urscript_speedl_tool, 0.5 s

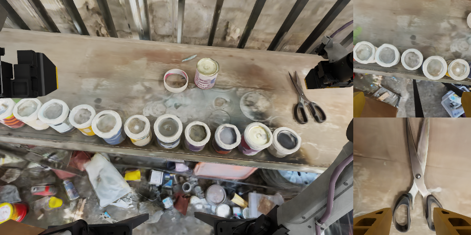R 438 491 334, -2 99 17, 100 1 7, 39. L -255 272 187, 1 89 45, 100 -2 3, 94. Camera 584, 2 91 41, 100 -2 0

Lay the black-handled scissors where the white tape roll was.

speedl(in_tool([-0.001, 0.013, 0.071, -0.01, 0.01, 0.00]), a=5) # right
rq_move(147) # right
speedl(in_tool([0.000, 0.000, 0.000, 0.00, 0.00, 0.00]), a=5) # left
rq_move(0) # left
